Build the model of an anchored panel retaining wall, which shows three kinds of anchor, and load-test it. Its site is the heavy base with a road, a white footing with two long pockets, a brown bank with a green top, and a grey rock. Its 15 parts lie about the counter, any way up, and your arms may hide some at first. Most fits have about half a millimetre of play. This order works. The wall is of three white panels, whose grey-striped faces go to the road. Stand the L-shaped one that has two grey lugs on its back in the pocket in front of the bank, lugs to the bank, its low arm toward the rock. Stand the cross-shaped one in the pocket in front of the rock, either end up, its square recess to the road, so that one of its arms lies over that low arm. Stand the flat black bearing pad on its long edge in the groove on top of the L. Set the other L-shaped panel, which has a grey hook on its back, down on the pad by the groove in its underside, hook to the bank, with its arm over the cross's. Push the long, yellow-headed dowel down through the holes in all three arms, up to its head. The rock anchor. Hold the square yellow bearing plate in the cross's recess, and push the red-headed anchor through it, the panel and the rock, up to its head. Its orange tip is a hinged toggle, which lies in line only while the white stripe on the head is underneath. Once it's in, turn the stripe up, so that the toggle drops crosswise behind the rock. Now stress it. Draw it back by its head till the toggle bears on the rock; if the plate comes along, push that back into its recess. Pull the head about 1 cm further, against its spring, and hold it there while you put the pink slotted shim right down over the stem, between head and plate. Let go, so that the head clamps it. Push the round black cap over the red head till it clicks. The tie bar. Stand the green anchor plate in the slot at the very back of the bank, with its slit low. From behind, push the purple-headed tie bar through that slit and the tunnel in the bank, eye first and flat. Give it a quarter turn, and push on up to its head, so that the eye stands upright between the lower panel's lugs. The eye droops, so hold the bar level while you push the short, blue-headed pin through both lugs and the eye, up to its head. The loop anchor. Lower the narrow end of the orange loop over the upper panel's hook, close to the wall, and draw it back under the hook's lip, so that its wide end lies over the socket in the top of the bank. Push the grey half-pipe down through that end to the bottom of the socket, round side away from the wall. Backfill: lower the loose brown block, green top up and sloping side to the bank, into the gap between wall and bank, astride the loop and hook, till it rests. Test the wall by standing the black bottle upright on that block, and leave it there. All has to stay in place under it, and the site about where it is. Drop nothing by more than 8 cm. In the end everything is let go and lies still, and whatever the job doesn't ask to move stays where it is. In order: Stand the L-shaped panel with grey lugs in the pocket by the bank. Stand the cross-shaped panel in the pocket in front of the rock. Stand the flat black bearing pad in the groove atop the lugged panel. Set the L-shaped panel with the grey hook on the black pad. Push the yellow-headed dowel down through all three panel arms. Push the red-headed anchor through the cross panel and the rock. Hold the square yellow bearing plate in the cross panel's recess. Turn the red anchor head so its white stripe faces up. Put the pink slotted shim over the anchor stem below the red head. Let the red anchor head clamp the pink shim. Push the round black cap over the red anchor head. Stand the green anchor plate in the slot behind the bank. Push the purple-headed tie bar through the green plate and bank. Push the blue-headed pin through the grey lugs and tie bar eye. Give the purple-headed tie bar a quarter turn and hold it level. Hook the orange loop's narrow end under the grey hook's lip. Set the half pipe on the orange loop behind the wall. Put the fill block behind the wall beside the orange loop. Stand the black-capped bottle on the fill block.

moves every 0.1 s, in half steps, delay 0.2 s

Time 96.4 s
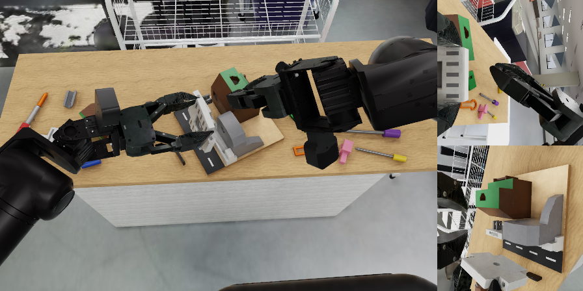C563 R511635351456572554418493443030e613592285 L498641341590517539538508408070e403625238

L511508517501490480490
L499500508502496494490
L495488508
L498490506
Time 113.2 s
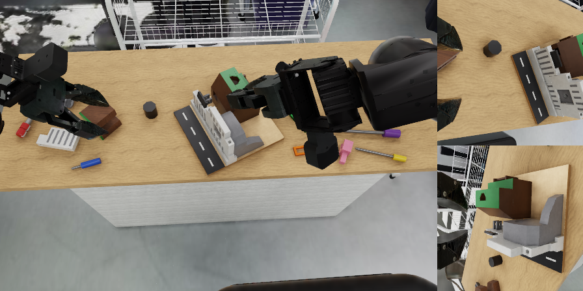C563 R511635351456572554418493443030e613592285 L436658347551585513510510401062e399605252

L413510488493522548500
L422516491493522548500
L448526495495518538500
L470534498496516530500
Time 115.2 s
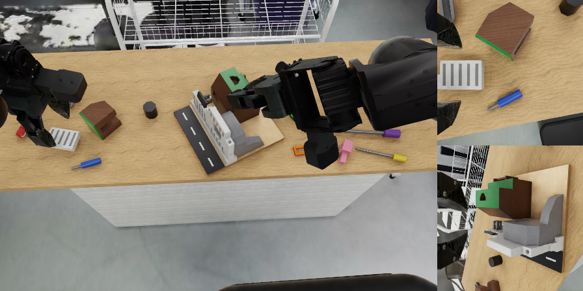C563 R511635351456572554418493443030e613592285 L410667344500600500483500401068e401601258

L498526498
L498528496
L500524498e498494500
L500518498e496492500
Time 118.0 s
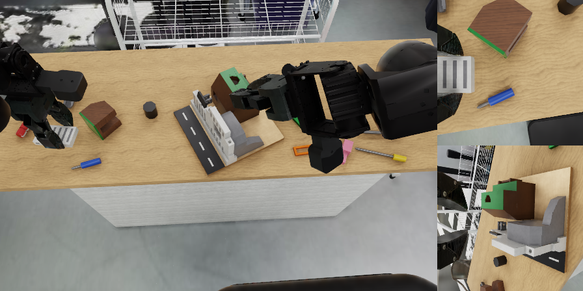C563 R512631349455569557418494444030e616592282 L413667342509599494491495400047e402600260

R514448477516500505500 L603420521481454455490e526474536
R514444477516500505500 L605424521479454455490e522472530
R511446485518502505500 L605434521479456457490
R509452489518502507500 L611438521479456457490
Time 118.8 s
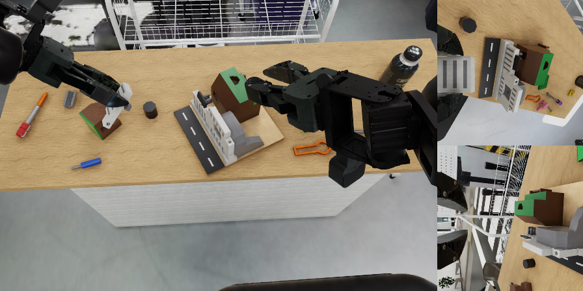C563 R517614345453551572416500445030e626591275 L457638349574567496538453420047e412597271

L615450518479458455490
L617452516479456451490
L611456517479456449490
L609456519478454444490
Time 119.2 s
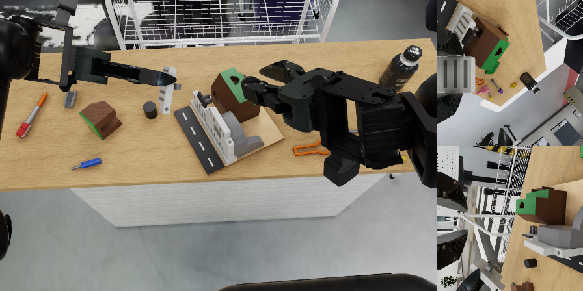C563 R516615345452551572416499445030e625593275 L481629354590542514542429443047e419607272

L609462523474446442490e631648453
L617466522468440434490e662670421
L591480520466440434490e655662398
L559496514464442437490e640642383
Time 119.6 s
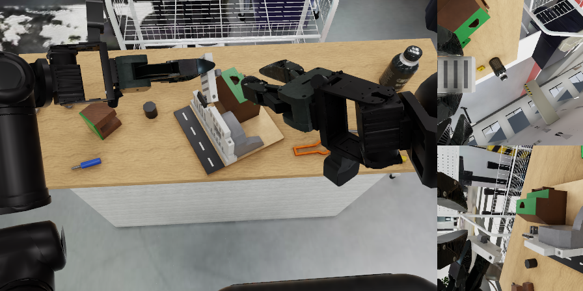C563 R516614345453551572416500445030e624593275 L500623357593521531534416456047e432626268

L522510503471462458490e588588414
L501508492491490487490
L492482503
L498490502
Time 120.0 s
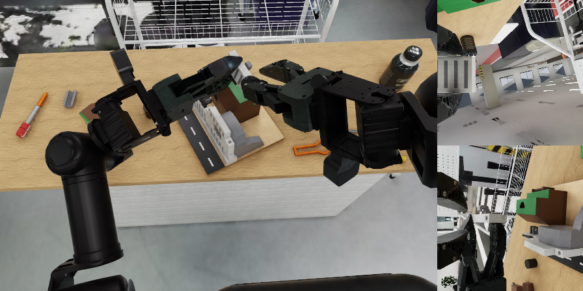C563 R516614345453551572416500445030e624593275 L511624359584502554515403480047e452646254

L498490502
L500490502
L500492502
L498496500
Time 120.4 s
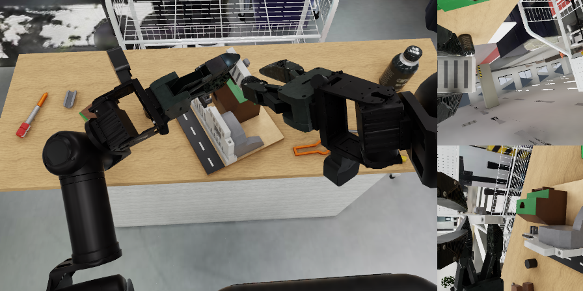C563 R516614345453551572416500445030e624593275 L511623359584501555515403479047e452646254

hold
hold
hold
hold
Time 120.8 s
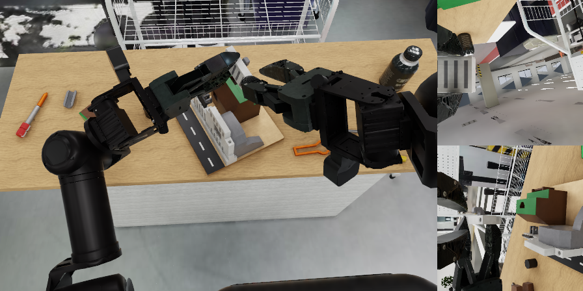C563 R516614345453551572416500445030e624593276 L510622359584501555515403479047e452646254

R493508512500498502500
R489516519
R491518513
R491516511
R491512513
R491512511
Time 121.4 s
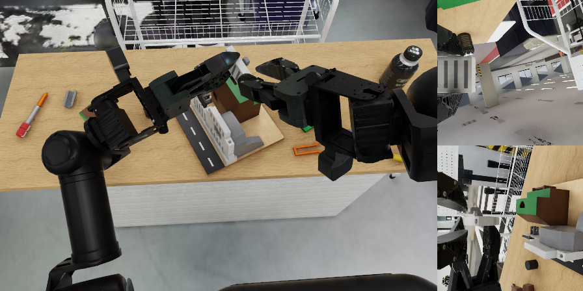C563 R514617349452550572417499445030e623594276 L510622359584501555515403479047e452646254

R491510509
R494506504
R494506504
R491508507
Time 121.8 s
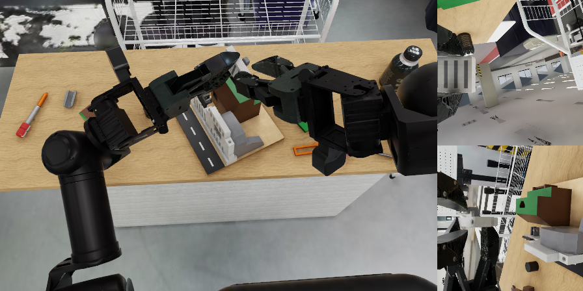C563 R513618351452550572417499445030e621595278 L510622359584501555515403479047e452646254

R491510509
R494506504500498502470
R496504500500500502470
R500502498500500502479
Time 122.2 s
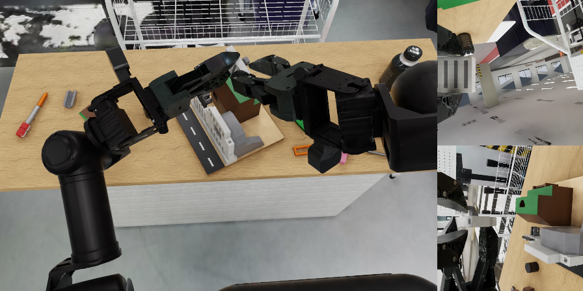C563 R512619353451550572417499444026e620596279 L510622359584501555515403479047e452646254

R500502498500500500488
R500502500498500500487
R500502500498500500488
hold
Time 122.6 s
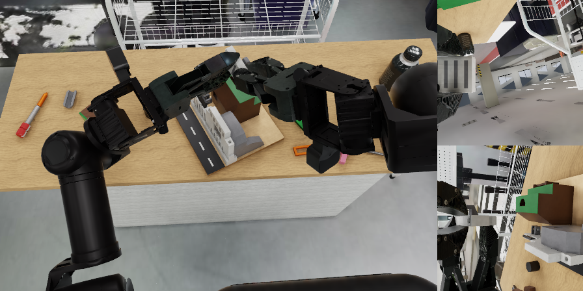C563 R511620353451549572417498444014e620596278 L510622359584501555515403479047e452646254

hold
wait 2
L502500502500500500515
L502500502500500500515
L500500500500500500513
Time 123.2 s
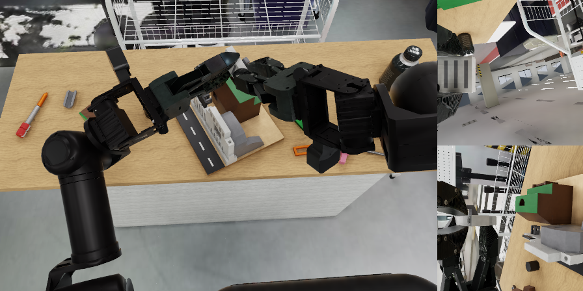C563 R511620353451550572417498444014e620596278 L510622359584501555515403479047e452646254

R500496500 L500502500500500500506
R500496500
R500496500
R500496500
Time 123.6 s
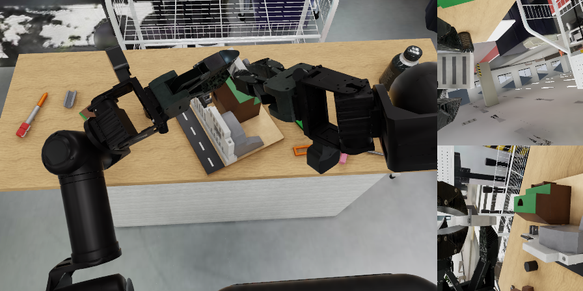C563 R511620352451550571417498444014e620596278 L510622359584500555514403478060e452646254

hold
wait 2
L487500491
L473500482
L460502475e446506472
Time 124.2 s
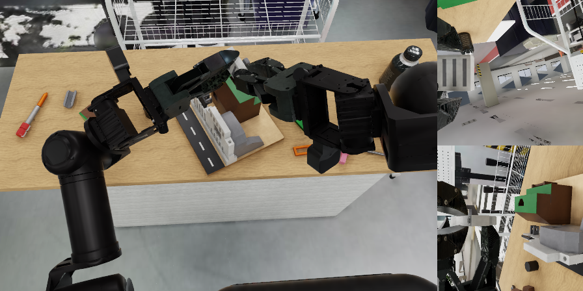C563 R511620352451550571417498444014e620596278 L510622359584500554514403478060e451646253

L454502471e432504465
R484508507494502496490 L448506468497498508500
R469516514488504493490 L444500466495496510500
R473512512492504493490 L457496479495496508500e448494474
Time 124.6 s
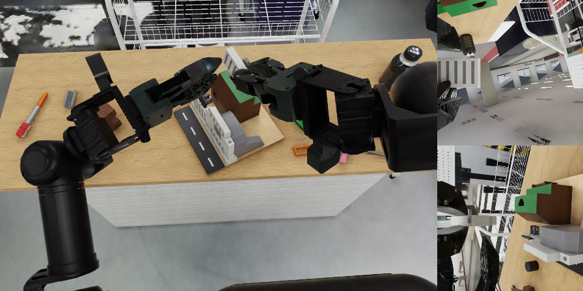C563 R511620353452551571417498445014e619596279 L501622354584501555515403479060e442647249

R471522520491506491490 L457496485495496510500e441488476
R454536523487506489490 L449496479493496512500
R455534521487506491490 L449496483493494512500
R464540522489506491490 L457496489493494512500
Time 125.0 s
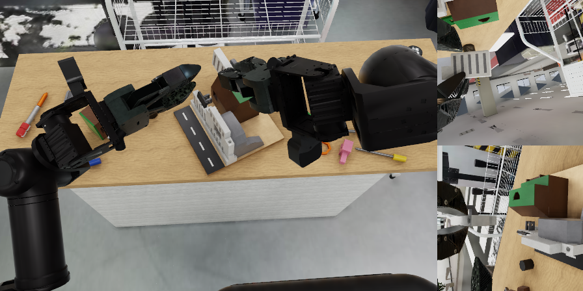C563 R504624355456559568415498447014e609595286 L491621349582508557522404483060e432646244

R469544520491506491490 L462494491493494510500
R471544514491504491490 L466494492495496508500
R477534513492504493490 L474496492497496508500
R487522509494504496490 L482498497498496506500
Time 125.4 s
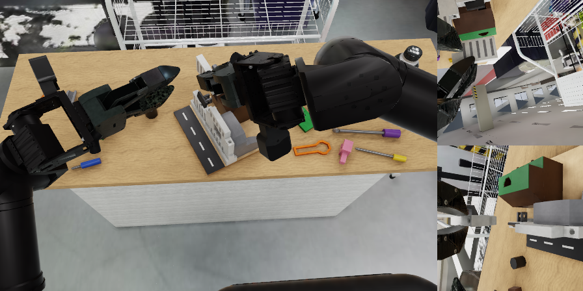C563 R495632359462566565413498451014e597595291 L482620347578517560529405489060e425643241

R494522504 L488496497498498504500
R498522504 L488498497496498506500
R496524500498500498490 L490498497498498506500
R496522500 L494496498
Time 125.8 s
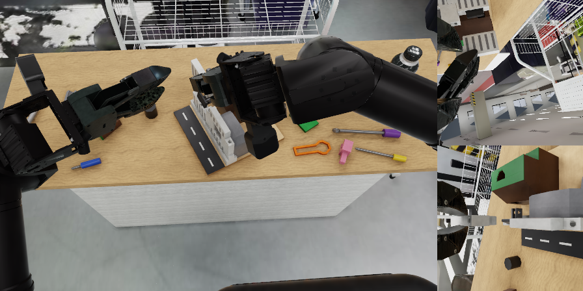C563 R493636361465569563412499452014e592595293 L478620346576522561533406492060e422642240

R496520500496500498490 L492496499498498504500
R498520500 L490496499
R496520498 L492494497498498504500
R498516500498502498490 L494498498
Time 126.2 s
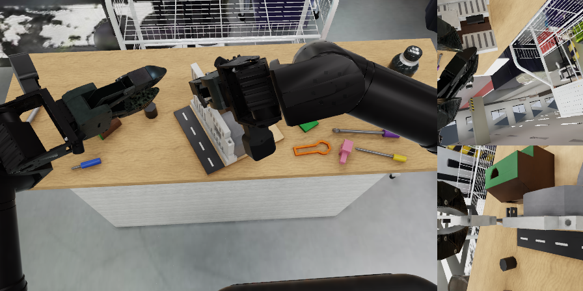C563 R492640361465570562412499453014e591596293 L476619346575525562536407494060e420641239

R498512498
R500504500
R500504500
R500504500
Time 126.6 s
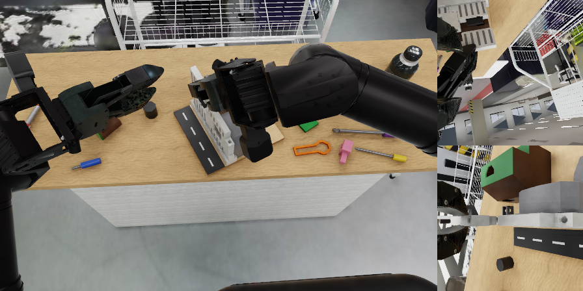C563 R492642361466571562412499453014e590597293 L475619346574526562537407495060e419640239

R500504498
hold
hold
hold
R498500500
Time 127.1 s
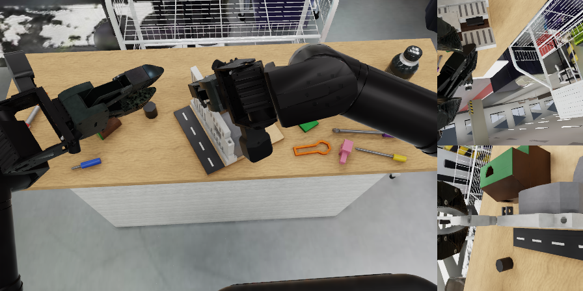C563 R492642361467571562412499453014e590597293 L475619346574526562537407495060e419640239

R498500502500498502490
R500506502
R504510502
R502512498
R502512498
R502514498
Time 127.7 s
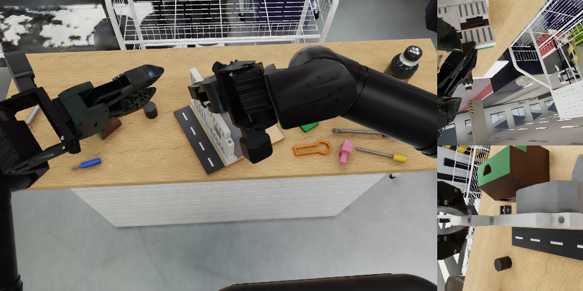C563 R492643361466571561412498453014e590598293 L475619346574526562537407495060e419640239

R502512498
R500508500
R500506500
R500506502
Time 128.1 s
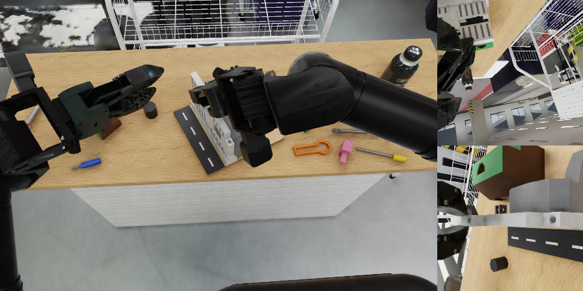C563 R492646360466571561412498453014e591599292 L475619346574526562537407495060e419640239

R500508502
R502510502
R502514500
R502514500
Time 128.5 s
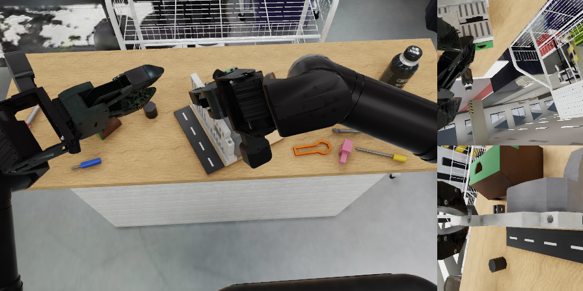C563 R492647360466571561412498453014e591600292 L475619346574526562537407495060e419640239

R500516498
R500518496
R500500500500500500490
hold
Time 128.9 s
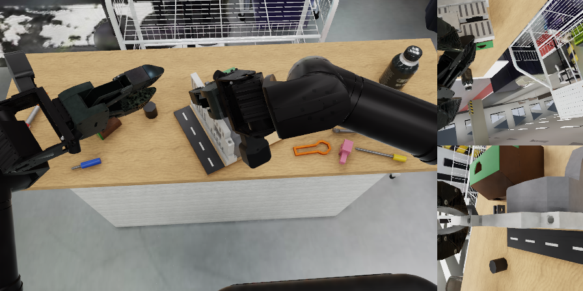C563 R492647361465570562412498453014e591600292 L475619346574526562537407495060e419640239

hold
hold
R500500500
R500496500
R502496498
R502496496502500500490
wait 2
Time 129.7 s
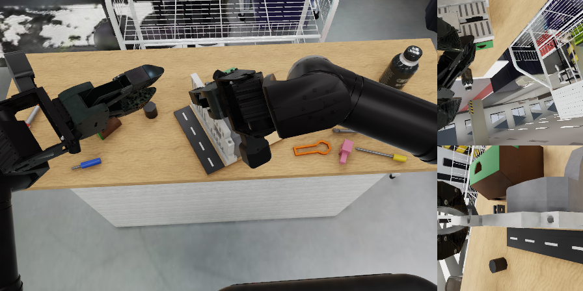C563 R492647360465570562412498453014e591600292 L475619346574526562537407495060e419640239

hold
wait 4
R500502502
R500504500
R500506498
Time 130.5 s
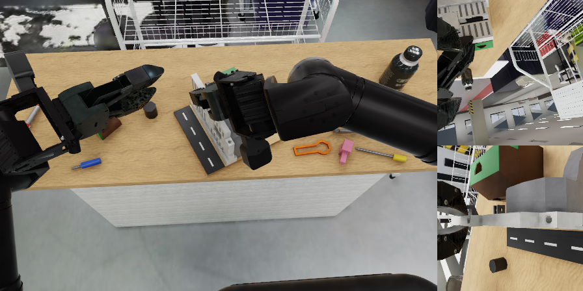C563 R492647360465570563412499453014e591600292 L475619346574526562537407495060e419640239

R500508498
R500510498
R498512498
R498512498
